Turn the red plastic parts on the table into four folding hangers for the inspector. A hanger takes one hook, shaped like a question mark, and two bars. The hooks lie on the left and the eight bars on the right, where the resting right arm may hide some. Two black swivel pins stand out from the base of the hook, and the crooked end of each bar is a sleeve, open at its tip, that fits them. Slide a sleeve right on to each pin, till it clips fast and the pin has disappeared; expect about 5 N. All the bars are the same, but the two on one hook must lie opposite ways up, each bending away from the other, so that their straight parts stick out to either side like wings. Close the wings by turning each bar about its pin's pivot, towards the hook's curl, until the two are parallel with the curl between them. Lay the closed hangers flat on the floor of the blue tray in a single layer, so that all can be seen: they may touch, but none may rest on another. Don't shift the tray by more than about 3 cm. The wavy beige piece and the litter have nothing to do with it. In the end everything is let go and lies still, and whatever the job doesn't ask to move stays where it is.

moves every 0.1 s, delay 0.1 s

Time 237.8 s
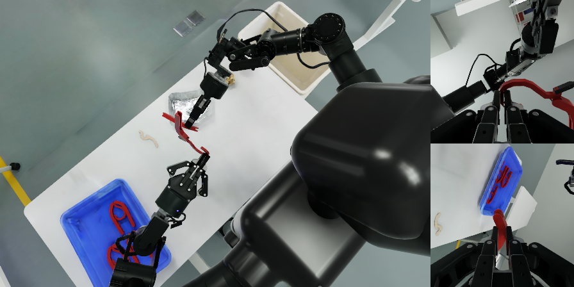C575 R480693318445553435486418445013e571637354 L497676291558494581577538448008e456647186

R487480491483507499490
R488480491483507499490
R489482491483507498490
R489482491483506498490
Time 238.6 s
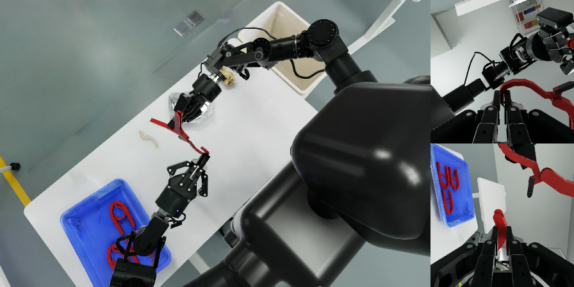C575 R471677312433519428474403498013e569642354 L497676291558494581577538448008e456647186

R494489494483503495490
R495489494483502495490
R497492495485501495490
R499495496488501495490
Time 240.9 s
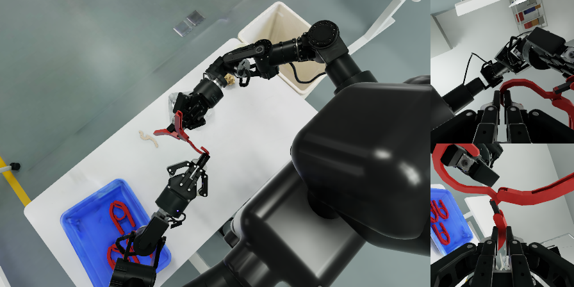C575 R473671307434506425461412527013e571643354 L497676291558494581577538448008e456647186

R505498497
R504498498
R504498498
R504498497e507505502
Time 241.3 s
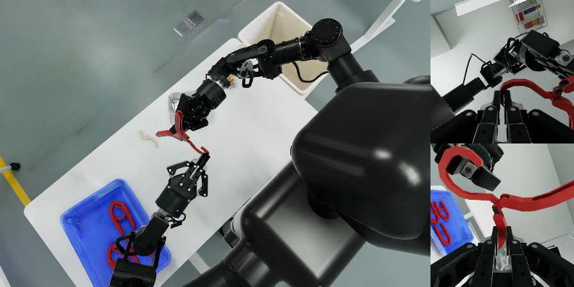C575 R475670306434506425461412527013e572643355 L497676291558494581577538448008e456647186

R505498497e508506503
R506499497
R506499496
R505499496
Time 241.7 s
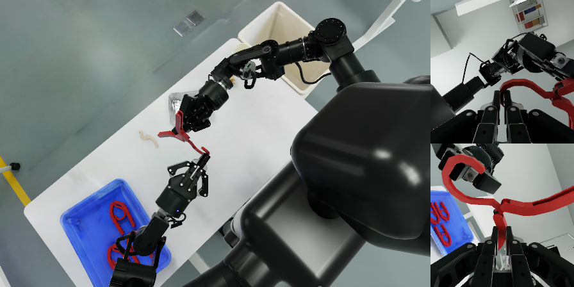C575 R476670305434506426462412527013e575644356 L498676291558494581577538448008e456647187

R505499496
R506498496
R505499496
R503499496 L498500501
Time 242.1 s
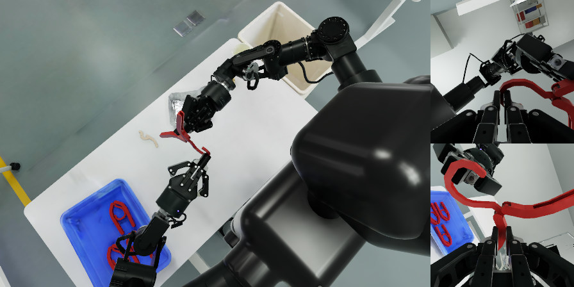C575 R478670305433506426462412528013e576644356 L498676291559494581576538447008e456647187

R503499496 L497500501
R503499496 L497500501
R502499496 L497500501
R502500496 L497500501
R502500496 L497500501
R502499496 L497500501
R500500498500499500514 L497500501
R498500501500499500514 L497500501
R501500504500499500527 L498500501
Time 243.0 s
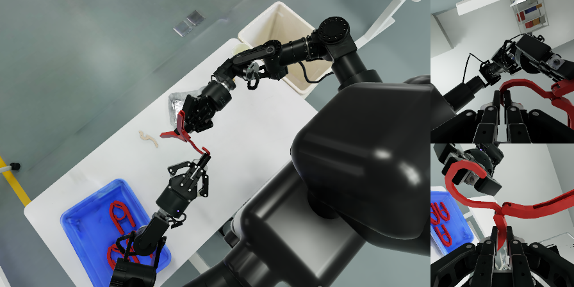C575 R478670305433506426462412528019e577644356 L498676291558494581577537448008e456647186

R505499507500500500519
R501495508504501506528
R495491509507501513520
R489486510508502516530
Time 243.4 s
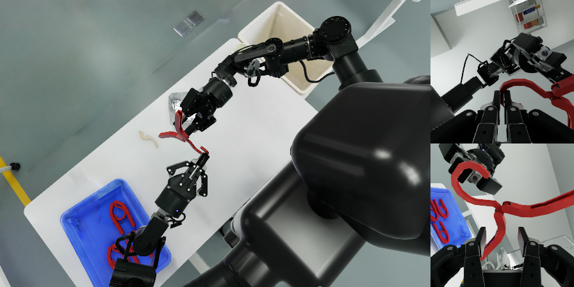C575 R478667308432504427470407522057e577645357 L497676291558494581577537448008e456647186

R487485509509503516521
R486483506509503516520
R486484504509502516510
R486487498509502516506
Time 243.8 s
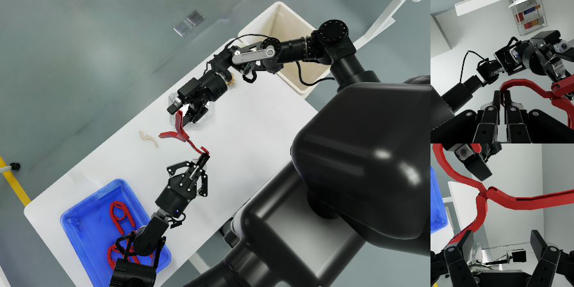C575 R473662311430498429491401511083e576647356 L497676291558494581577537448008e456647186

R486490493509502516500
R489493487509502516500
R491496485509502517500e493520493
R497499484509501517500e496523493
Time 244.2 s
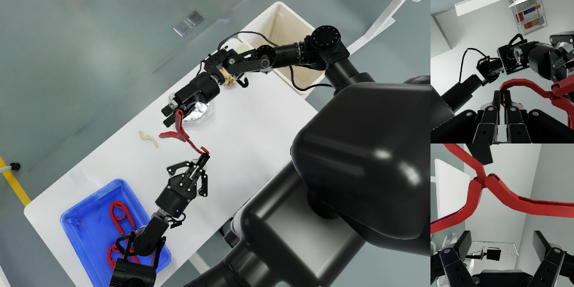C575 R468658307428491431519402493086e573652354 L497676291558494581577537448008e456647186

R500502488508502516500
R509505487504501509500
R517507486
R523511485e522518501
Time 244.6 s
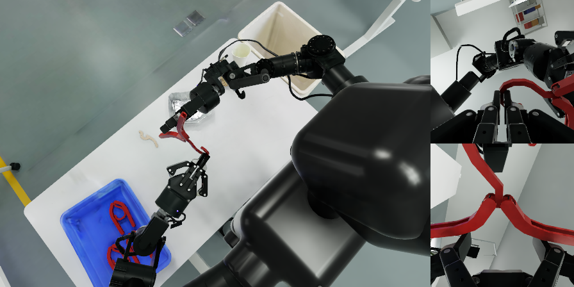C575 R471659302429485432533407486086e575659352 L498676291558494581577538448008e456647186

R526514483e525521500
R526513483
R524512484
R517508489
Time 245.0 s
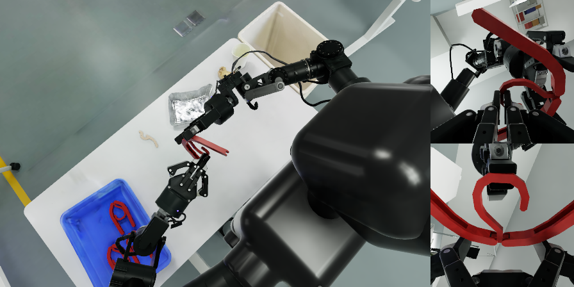C575 R481664296429485431533407486086e583665353 L498676291558494581577538448008e456647186

R514507491
R513506492e512511497
R512506492e512512496
R509504494
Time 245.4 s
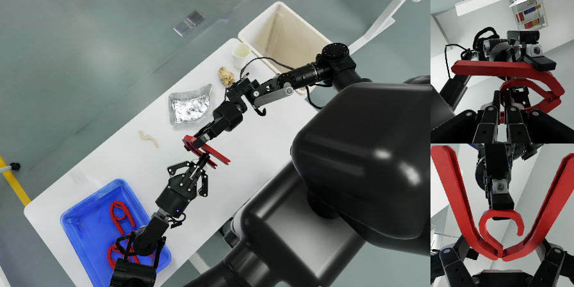C575 R486666292429485431533407486086e587667352 L498676291558494581577537448008e456647186

R506503496
R504502497500500500492
R505502496500500500492
R505503496500500500495
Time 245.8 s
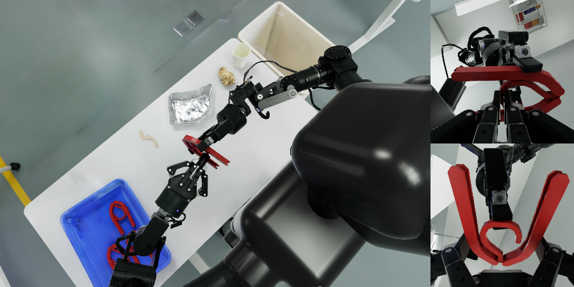C575 R488667291429485431533407486080e589669352 L497676291558494581577537448008e456647186

R505503496
R505502497
R504502498501500500489e505507496
R502502498501500500489e504508496
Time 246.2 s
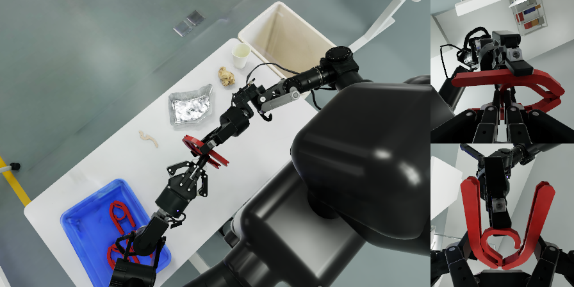C575 R490668290429486431533407485076e591670352 L497676291558494581577537448008e456647186

R501500499499500500493
R501499498
R501499498
R501499498
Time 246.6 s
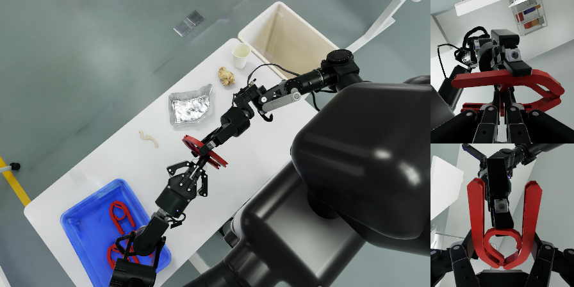C575 R490669290428486432532406486073e592671351 L497676291558494581577537448008e456647186

R501499498500499500506
R501499498
R500499498
hold
R501499499500499500514
R501499500500499500514
R504500508500500500509 L495499492
R508502516 L490498484e515505479
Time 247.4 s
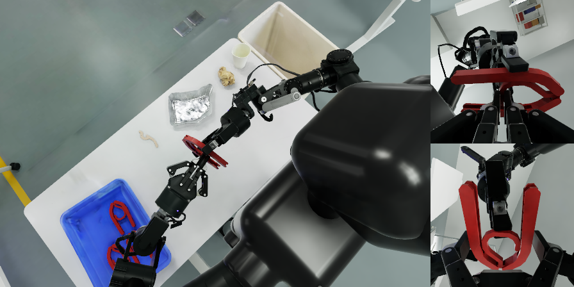C575 R491668290430485430533407487086e593671351 L497674291559493581576539448008e457647184

R508504518 L486506481497496496494
R506504516 L486512482494492493494
R504503510e509505497 L483514483494489491494
R502502507e507507496 L481516484494487489494
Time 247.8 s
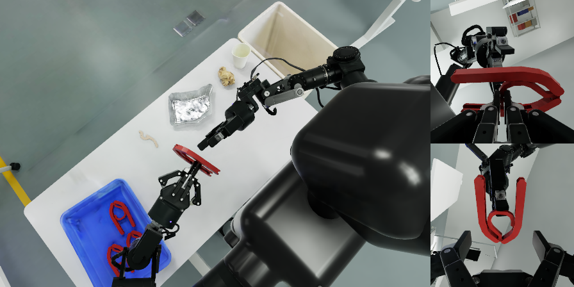C575 R494669295430485431533407486086e596670352 L490675284550492586583533455008e464648176

R502502504 L480521485493486487494
R501502504 L479520487493486487494
R502501504 L478519488494485488494
R502501504 L478518488494486489494
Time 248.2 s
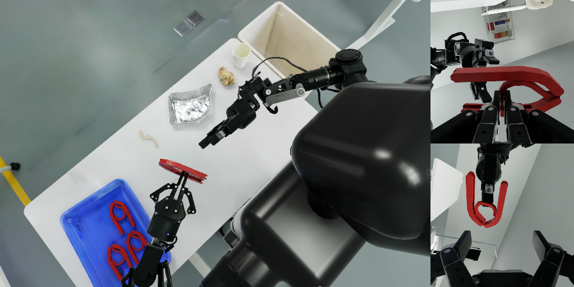C575 R495669296429485431533406487086e598671351 L481682279531493595594515471008e471649170

R502501504e505506496 L478519488494486489494
R502501504e505507495 L478519489495486490494e519507488
R502502503 L478519490495487490494e521510488
R502502502 L479520489495487489494
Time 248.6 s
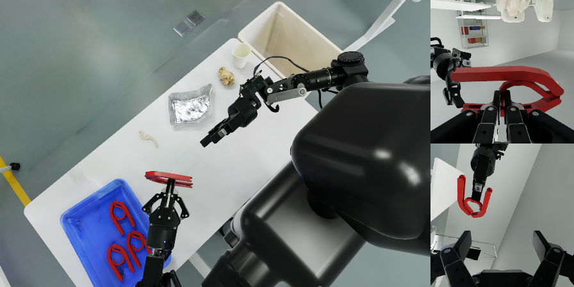C575 R496669297429485431533406487086e599673350 L473688276513496599599502487008e476650166

R502501503 L479518489495487490494
R502501503 L479519490495487490494
R502501503 L479519490495488490494e522513492
R502501503e504506496 L479519490495488491494e526516492
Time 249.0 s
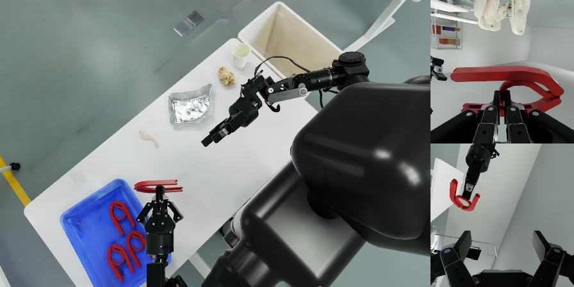C575 R497670298429485431533406487086e600673350 L463696272493504600599486508008e482652164

R501501503e505508495 L479519489496487490494
R501502503 L478519490496487490494
R502502503 L478518491496488491494e513510498
R502501503 L479518491496488491494e514511498
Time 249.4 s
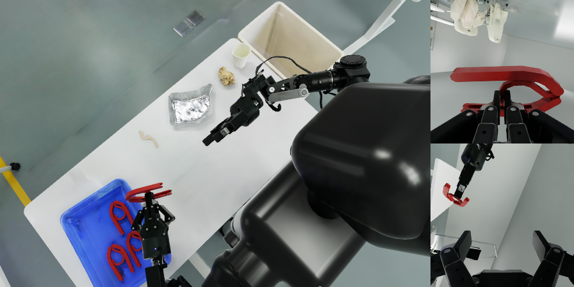C575 R498670298429485431533406487086e601674349 L454704268476513596593474526008e488656162

R501501503 L479518490496487491494
R501501503 L479518491496489492494
R502501503e504506495 L479518492496489492494
R502501503e505507494 L479518492496488492494
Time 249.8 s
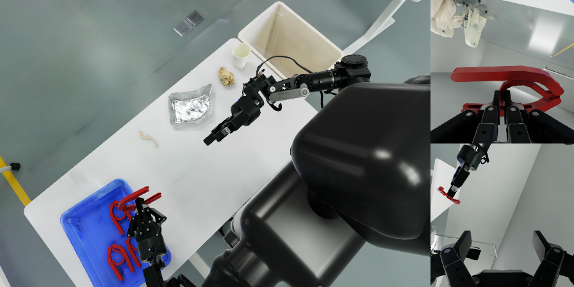C575 R498670299429485431533407486086e602675348 L446710264463521590584466542008e491659162

R501502502 L480517493496489491494
R501502502 L479517493496489491494
R501501502 L479517493496489492494
R502501503 L479517493497489492494
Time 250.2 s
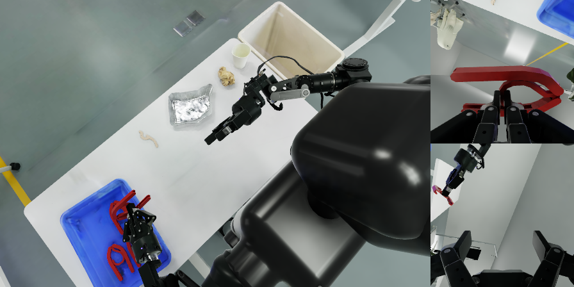C575 R499670299429485431533406487086e603676347 L437718261451533581570459558008e490662163

R502501503 L479517493497489492494
R501501503e503505496 L479518493496489492494
R501501502e503506495 L480517494496489492494
R501501502 L480517494497488492494
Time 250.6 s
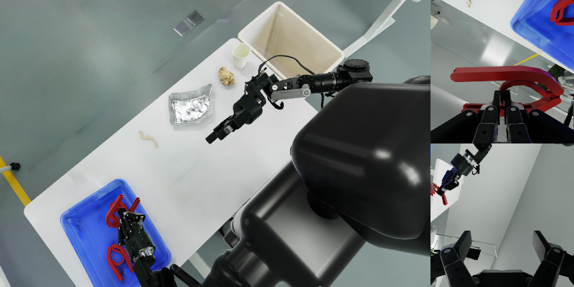C575 R500670300429485431533406486086e604677347 L428727257442545568551455573008e488666166

R501501502 L479517494497488492494
R501501502 L479517494496489492494
R502501502 L479517495496489492494
R502501502 L480517495496488491494
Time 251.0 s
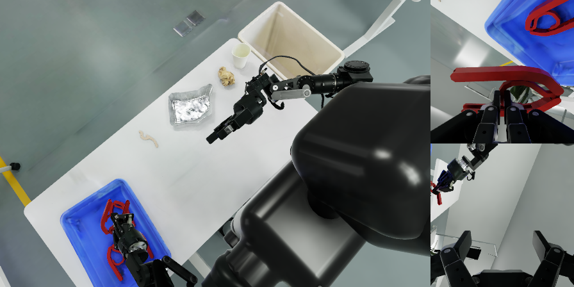C575 R500670300429485431533406487086e605678346 L419735253438557554531455584007e485672170

R501501502e503506495 L480517496497488491494
R501501502e503507494 L480516497497488492494
R501501502 L480518496496487491494
R501501502 L480518497496487491494
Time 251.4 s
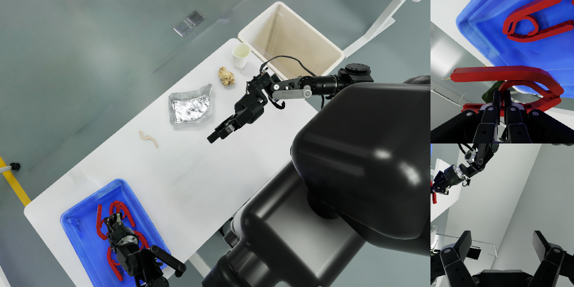C575 R501670300429485431533406487086e605679345 L411743250438569537508459591007e481677177

R501501502 L480517497496487491494
R501501502 L481517498497487490494e478505525
R502501502 L481518498496487490494e459481523
R502501502e503505495 L476515496495486491494
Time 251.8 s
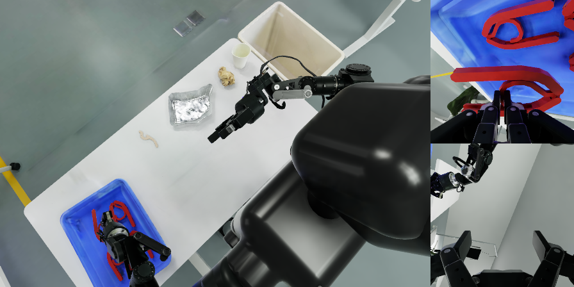C575 R501670300429485431533406487086e606679344 L407752249445580523486464592007e473679186

R501501502e502506495 L467506493494485494494
R500501502 L468506497496485494494
R501502502 L473508501497486494494
R501501502 L480512503496487493494
